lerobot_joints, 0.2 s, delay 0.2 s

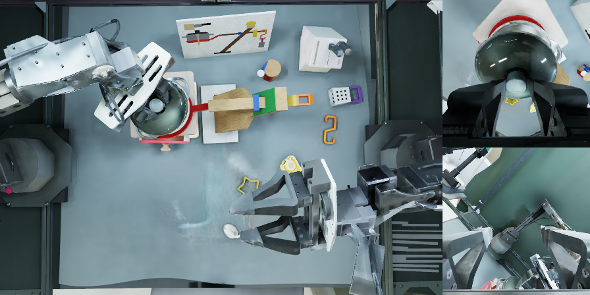R joints 9 -25 27 56 3 -103, -78 -31 424, -22 97 -7, 67 20 72, 60. L joints 22 -2 3 -8 83 -120, 109 116 232, -9 -14 -99, 79 -62 2, 25. Camera 0 2 848, 5 -1 -100, -1 -100 1
{"right_j1.pos": 8.7, "right_j2.pos": -25.5, "right_j3.pos": 26.9, "right_j4.pos": 56.3, "right_j5.pos": 3.2, "right_j6.pos": -103.0, "right_grip.pos": 98, "left_j1.pos": 22.4, "left_j2.pos": -1.7, "left_j3.pos": 3.3, "left_j4.pos": -7.5, "left_j5.pos": 82.5, "left_j6.pos": -119.6, "left_grip.pos": 41}

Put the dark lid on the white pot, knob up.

{"right_j1.pos": -6.5, "right_j2.pos": -22.6, "right_j3.pos": 19.6, "right_j4.pos": 42.3, "right_j5.pos": 24.8, "right_j6.pos": -90.4, "right_grip.pos": 100, "left_j1.pos": 22.9, "left_j2.pos": -1.2, "left_j3.pos": 3.3, "left_j4.pos": -6.9, "left_j5.pos": 82.3, "left_j6.pos": -119.0, "left_grip.pos": 0}
